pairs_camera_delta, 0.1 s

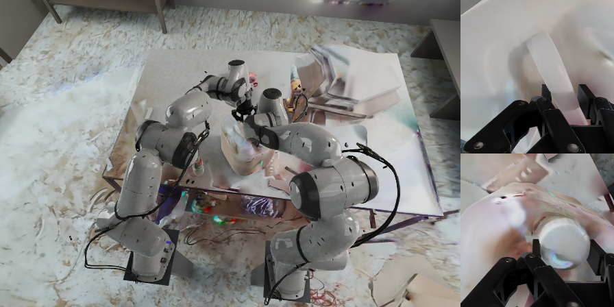R 149 -61 1242, -2 48 88, -68 64 -37, 55. L 89 -158 1309, 19 64 74, 98 -13 -14, 37. Camera 1358, 2 -47 -88

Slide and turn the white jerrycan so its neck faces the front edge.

R: position x=-28 y=+22 z=-8 rotation rx=-0.9 ry=+0.9 rz=+3.4 grip=-41 | L: position x=-12 y=+31 z=+2 rotation rx=-2.7 ry=+1.0 rz=+5.2 grip=-37
